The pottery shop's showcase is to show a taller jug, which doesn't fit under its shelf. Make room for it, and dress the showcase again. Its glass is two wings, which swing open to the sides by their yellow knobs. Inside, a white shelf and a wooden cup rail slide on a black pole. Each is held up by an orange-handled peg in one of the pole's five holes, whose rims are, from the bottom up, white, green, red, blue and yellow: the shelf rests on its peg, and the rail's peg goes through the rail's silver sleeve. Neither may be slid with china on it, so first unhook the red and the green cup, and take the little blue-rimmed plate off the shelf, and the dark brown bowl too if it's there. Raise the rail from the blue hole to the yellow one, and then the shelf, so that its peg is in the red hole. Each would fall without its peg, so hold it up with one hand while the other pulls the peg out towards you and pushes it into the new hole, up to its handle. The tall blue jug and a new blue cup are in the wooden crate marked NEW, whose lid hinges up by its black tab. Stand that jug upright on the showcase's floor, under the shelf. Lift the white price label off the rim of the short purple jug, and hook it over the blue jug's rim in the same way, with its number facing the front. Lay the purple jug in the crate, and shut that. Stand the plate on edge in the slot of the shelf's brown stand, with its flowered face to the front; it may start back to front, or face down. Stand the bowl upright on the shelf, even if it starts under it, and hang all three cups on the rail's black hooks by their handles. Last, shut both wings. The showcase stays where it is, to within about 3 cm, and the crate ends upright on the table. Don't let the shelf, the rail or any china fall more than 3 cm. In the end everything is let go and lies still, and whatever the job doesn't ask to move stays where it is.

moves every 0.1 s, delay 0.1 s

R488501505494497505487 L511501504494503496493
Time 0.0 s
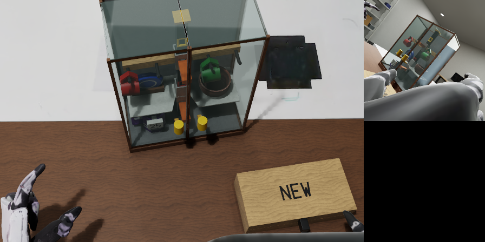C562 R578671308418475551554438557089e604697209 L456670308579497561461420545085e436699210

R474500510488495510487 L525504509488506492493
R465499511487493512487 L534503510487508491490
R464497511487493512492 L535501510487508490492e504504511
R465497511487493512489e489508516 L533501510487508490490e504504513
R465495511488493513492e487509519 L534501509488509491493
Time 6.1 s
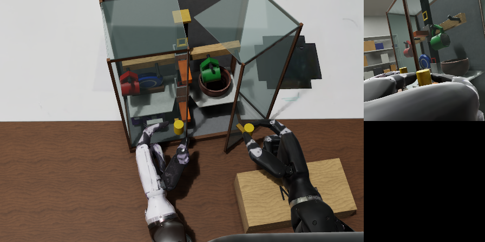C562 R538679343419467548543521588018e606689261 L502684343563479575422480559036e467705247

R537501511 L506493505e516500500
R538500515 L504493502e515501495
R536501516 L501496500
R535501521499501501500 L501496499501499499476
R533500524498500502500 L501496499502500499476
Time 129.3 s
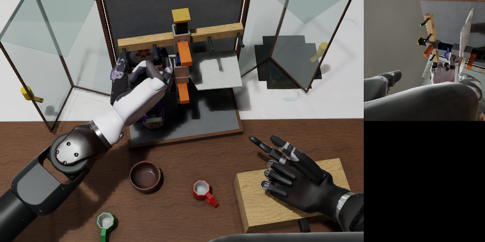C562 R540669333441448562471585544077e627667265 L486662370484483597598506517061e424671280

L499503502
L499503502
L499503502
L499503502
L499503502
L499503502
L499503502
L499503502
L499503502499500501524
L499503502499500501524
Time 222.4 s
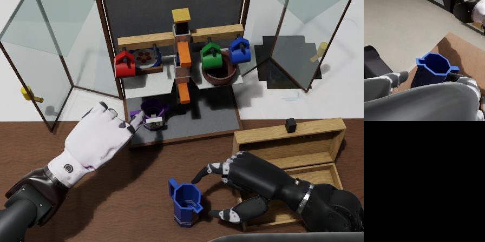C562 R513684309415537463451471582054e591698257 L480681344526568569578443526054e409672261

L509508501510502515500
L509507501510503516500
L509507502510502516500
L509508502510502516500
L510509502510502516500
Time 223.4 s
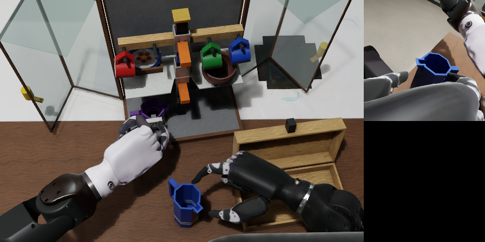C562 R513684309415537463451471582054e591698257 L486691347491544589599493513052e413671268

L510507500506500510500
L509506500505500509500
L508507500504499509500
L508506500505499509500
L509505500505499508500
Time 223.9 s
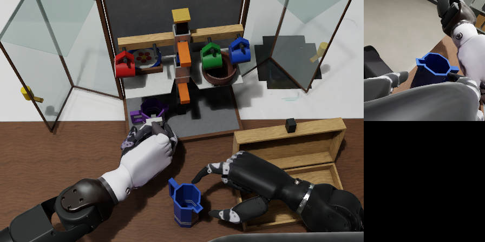C562 R513684309415537463451471582054e591698257 L489694348482533593598510516052e417673271

L507503499502500504500
L505502499
L502500500
hold
hold
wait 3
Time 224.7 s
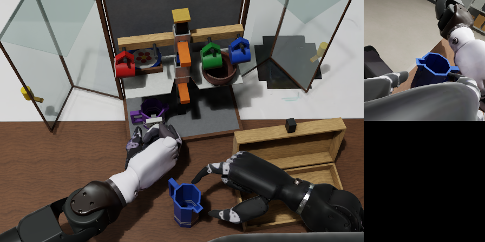C562 R513684309415537463451471582054e591698257 L490695348481531593598513516052e418674272

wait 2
L500502502
L500503505
L500504506
L500505507
L500504507
L500503507
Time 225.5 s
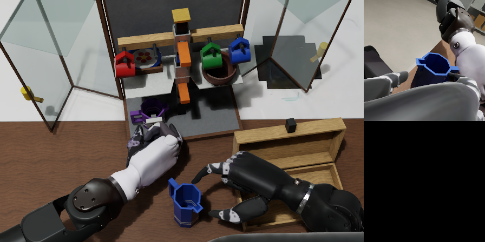C562 R513684309415537463451471582055e591698257 L491697350481531593598514516051e420674273

L500503507
L500503507
L500504507
L500504507
L499504507
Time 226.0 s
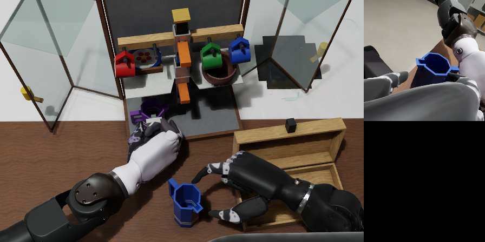C562 R513684309415537463451471582055e591698257 L491699353481531593598513516051e421675274

L500503506
L500501504
hold
L500499501501500500468
L499499501501500500468
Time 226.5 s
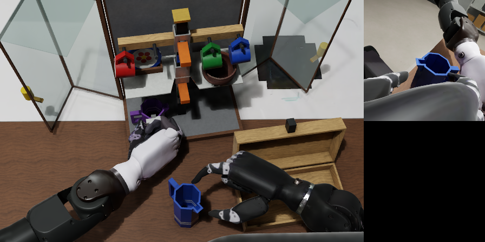C562 R513684309415537463451471582055e591698257 L491700355480531593598513516030e422675275

L500500500500500499490
L500500500500500500491
L499500500500500500491
L499500500500500500491
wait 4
L500495500
L500489500
L501485500
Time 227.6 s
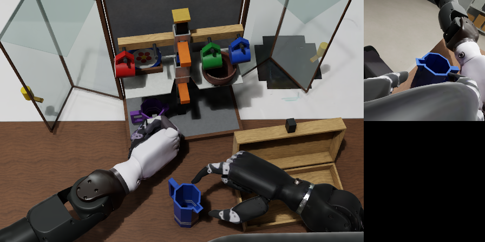C562 R513684309415537463451471582055e591698257 L491699355482531593598513515030e422674275

L500484500
L500487499
L499489499
L501493488
L502496478500501500490
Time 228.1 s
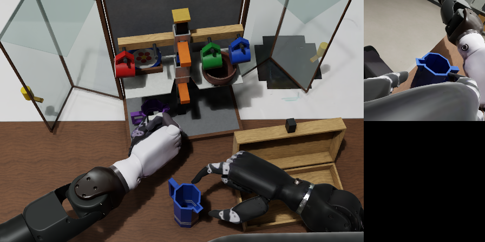C562 R513684309415537463451471582055e591698257 L492693353481530593598513515030e419672275

L499497476499510500490
L491499481498516501490
L485497486499516501490
L485495489500516501490
L488494487500516501490
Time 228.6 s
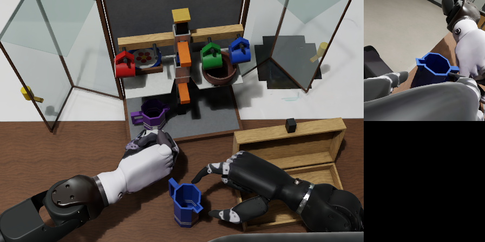C562 R513684309415537463451471582055e591698257 L491691342507532595599512489030e412666271

L489493486500516501490
L492492482500517501490
L493492481500517502490
L495491477500516501490
L497491475500516501490
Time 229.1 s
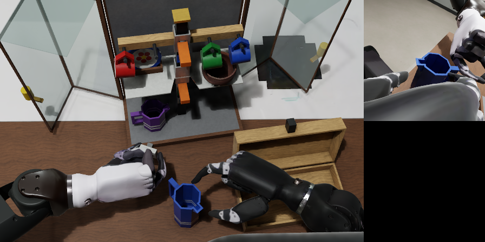C562 R513684309415537463451471582055e591698257 L489688332535532588590513459030e405658269

L500492470500517501490
L502492467500517500490e493495494
L502494478500510500490e496499494
L504496478500509500490
L506497472500511500490
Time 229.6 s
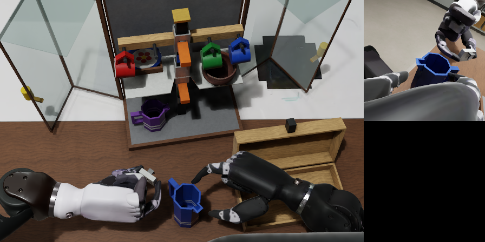C562 R513684309415537463451471582055e591698257 L490685318556533577578513438030e403655268

L506497471500511500490
L503499483500506500490
L505499486500505501490
L507498486500506501490
L508498485500506500490
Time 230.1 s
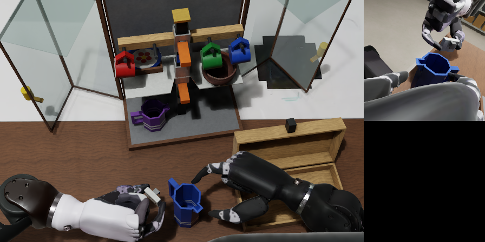C562 R513684309415537463451471582055e591698257 L493684309565532569569513429030e402654267

L506499489500505500490
L506499490499505501490
L505499492500504501490
L506498492500503500490
L506499492500503500490
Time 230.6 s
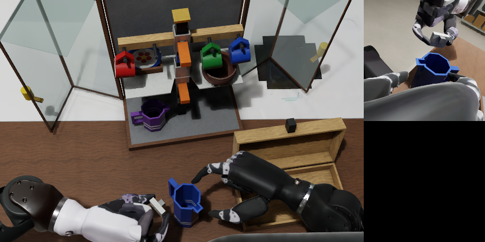C562 R513684309415537463451471582055e591698257 L495683305569533565564513425030e402653268

L506499492500504500490e502494506
L504499494e501493506
L502498497
L501498499
hold
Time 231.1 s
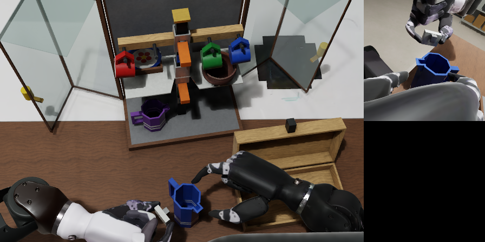C562 R513684309415537463451471582055e591698257 L497683302571533562561514422030e403652270

hold
L507500505500499500490
L511500510500498501490
L510500508
L509502507501498500490
L507505507
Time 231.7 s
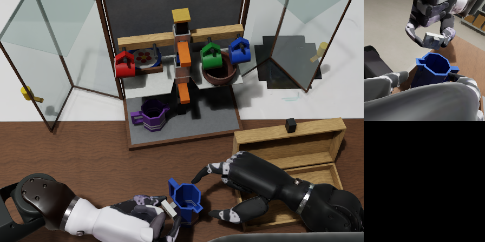C562 R513684309415537463451471582055e591698257 L500683305570532564563514424030e405653272

L507506506
L505505505500499501490
L502507502
L500508501
L499510500
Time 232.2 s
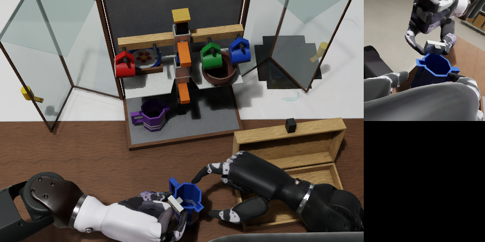C562 R513684309415537463451471582055e591698257 L502685307569533565564515425030e407655273

L500509500
L500506500
L500503500
L500502500500500500533
L500502500500500500533
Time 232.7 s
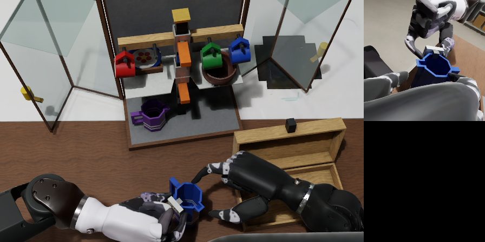C562 R513684309415537463451471582055e591698257 L502686307568533565565514425035e407656273

L500501500500500500517
L500501500500500500505
hold
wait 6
R511491503503497502500 L492496495
R523482506505495505500 L484493490
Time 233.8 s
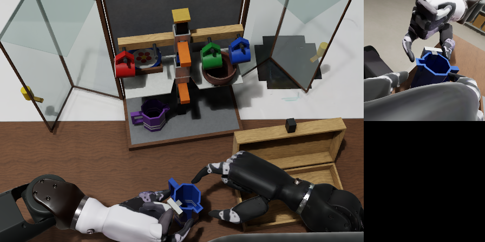C562 R514682309415535461450469581055e593697258 L502687307569533565564514425052e406656272

R528481510506496504500 L481492489
R527481510504497502500 L476499501501495500500
R526477509502497502500 L472504512502490498500
R524478509502497501500 L472508515501489498500
R522475509500499498500 L476512520500488499508
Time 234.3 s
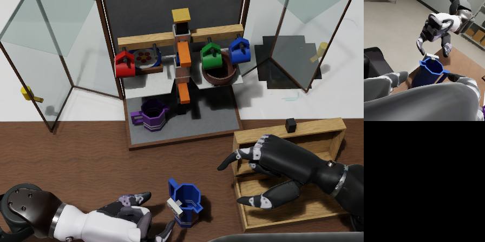C562 R527672313416532457447461575055e601691263 L491687308564530571571514431052e401655266

R520471508498501496500 L480513525501486498508
R518471508499502497500 L484511524501487498505e501519486
R516469506499505496500 L488511524501487498509e505523487
R515467505498507494500 L492511527501486496509
R513468503499507494500 L494511524501487497506
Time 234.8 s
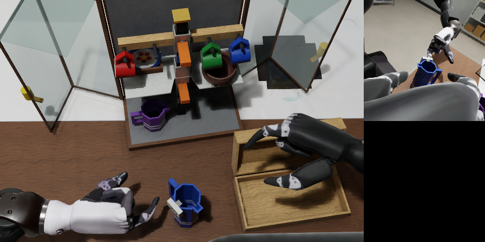C562 R535658316415534460450470581055e608683269 L484692320547526584585513448063e402661260

R507481502501503497500 L496511527501486497510
R502493500e508491503 L497512531501485497509e516529496
Re506495500 L499510524501489498505e515527494
L501512524500487496509
L501515530500484497509
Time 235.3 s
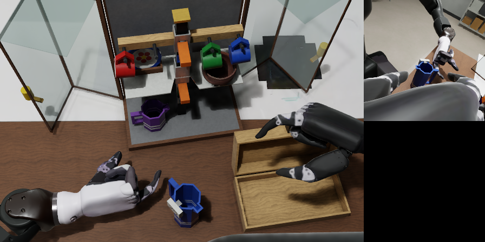C562 R537654317415537463451471582055e612678272 L482697333528522594594511469074e408672259

L502512523499488498505
L505508520501490497505e521523499
L504507522502489497505e524525498
L505509521501488495500
L504506512500493497500
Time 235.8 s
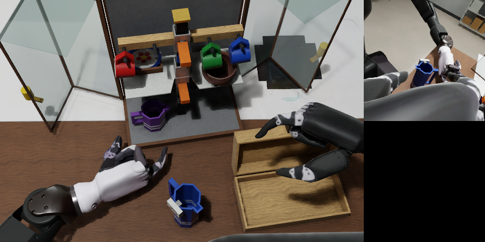C562 R537653317415537463451471582055e612678272 L483702345509519598599507489079e417681260

L503504511500494498500
L502503512501493499500
Re505496499 L503503511501494499500e517514498
Re506495499 L504502509501496498500e516513497
L502503508500495497500
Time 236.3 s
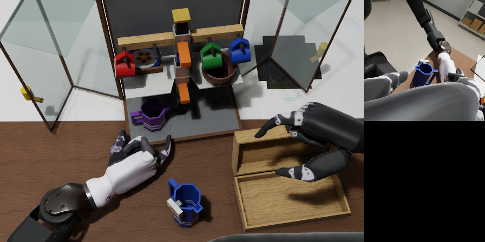C562 R537653317415537463451471582055e613677272 L484703350500517599600505499079e424686260

L502503507500496499500
L502502507501496499500
L501501508501495499500
L501501506500497499500
L501499503
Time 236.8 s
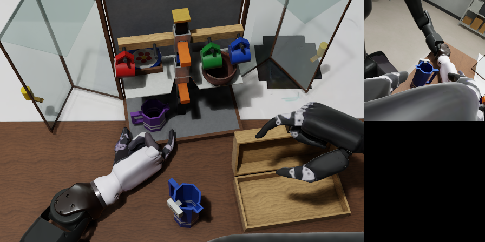C562 R537654317415537463451471582055e614677272 L486705352495517598600504504079e428689261

L499499501
L499498501
L499498501
L499498502
L499499501
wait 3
L500500503
L501499506
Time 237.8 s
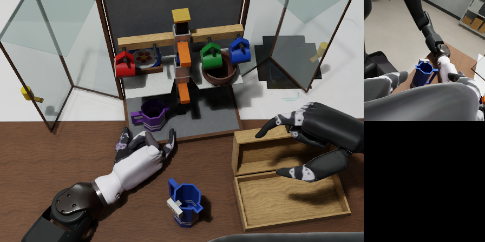C562 R537653317415537463451471582055e614676272 L485705353495517598600504505079e429689261

L501499508
L502499508
L502499508
L502499508
L502498508
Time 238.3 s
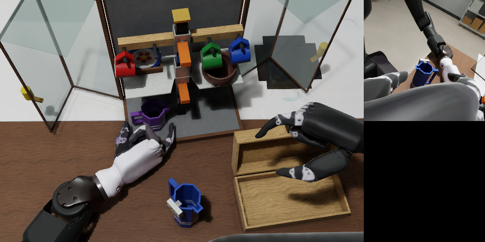C562 R537653317415537463451471582055e614676272 L485705357494517598600505505079e430689264

L502498508
L502498508e509503504
L502499508e509503504
L502500508
L502501507
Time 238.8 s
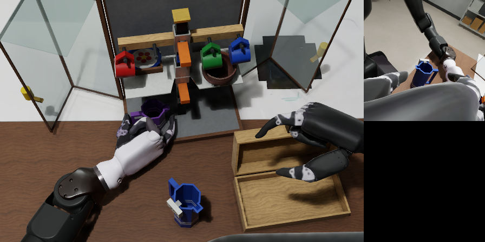C562 R537653317415537463451471582055e614676272 L486704360494517598600504505079e433689266

L502499505
L502500502
L501500500500500500470
L501501500500500500470
L501501500500500500487
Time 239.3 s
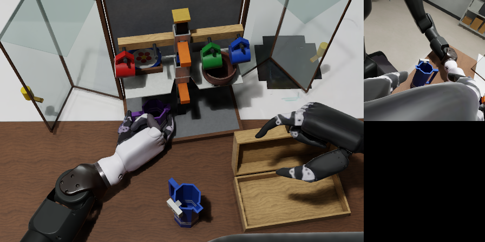C562 R537653317415537463451471582055e614676272 L486704362494517598600504506070e433689267

L501501499500500500487
L501501499500500500487
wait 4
R503497503497505497500 L502494491
R507493506494510493500 L503489482
R515492513496510492500 L505486471498501499490
R521493519497508493500 L502488466496500499490
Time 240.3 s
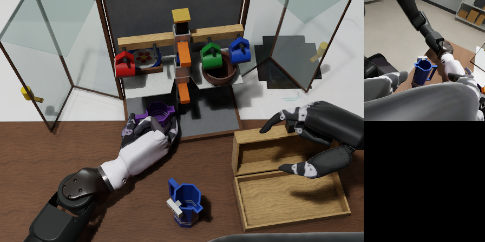C562 R540651320414540469458478588055e616673273 L488701356494517598600503505070e431689264

R526501524498503495500 L503482472491501496490
R528506525500497497500 L503477481486501493490
R522507520499497499500e508489501 L501476491491500495490
R511504510e506491500 L504474491490501495490
R503501503 L508475487485502493490e483480514
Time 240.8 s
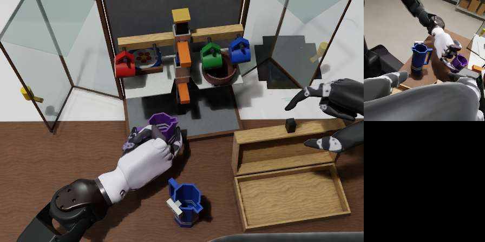C562 R550654330416543468457483589055e620667275 L491694346498539592600495505070e425687261

L513470486485502493490e484476519
L515473485485503495490
L522477482484503495490
L525481481483503495490e502485523
L530483482484503496490e505482528
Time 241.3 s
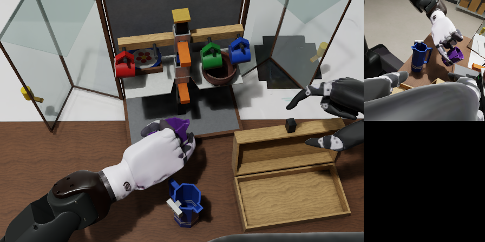C562 R550654330416544468457483588056e620666275 L500684337507567574598483506070e423681268

L531486482485503499490
L521491488491502500490
L525493487491502499490
Re504495499 L529498484485501500490e514483528
Re505495499 L526496486489502500490e509478527
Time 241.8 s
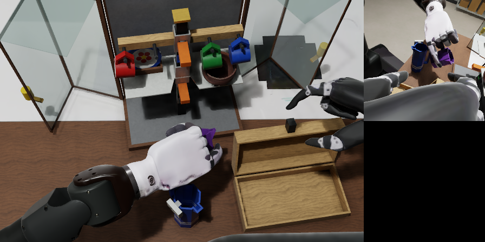C562 R549653329416543467457482588056e621666275 L512682329510584553598483510070e429676279

L526496488491503503490
L529501487486501503490
L528501488489502502490
L529503490489501502490e524488521
L531507489486500503490e528488521
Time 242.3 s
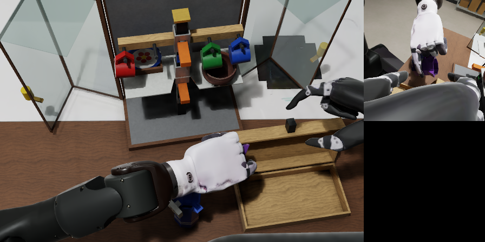C562 R550654330416544468457483588056e621665275 L525683323508594535599488511070e439671289

L527505492489501503490
L529507492489501502490
L531512493486500502490
L528511493487501502490
Re505495499 L528513496487501502490
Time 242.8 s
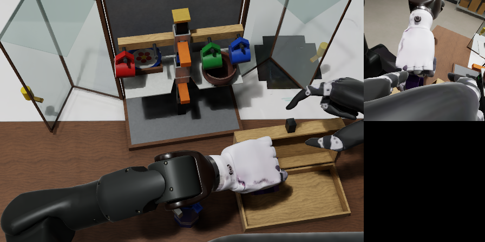C562 R550653330416544468457482588056e622664275 L539688319504599513599495512070e452670295

Re505494499 L530517498486500502490
L528516498487500501490
L527518498488502500490
L525520501488502500490
L522520502489501500490
